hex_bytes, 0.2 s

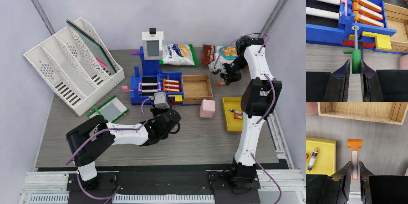R 345 857 589, -37 93 -4, -11 -1 99, 12. L 39 855 448, 8 34 94, 96 -27 1, 15. Camera 964, -2 87 49, 100 2 0

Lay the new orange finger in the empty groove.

A978967517097D97C4FFF800800800800800800FFF
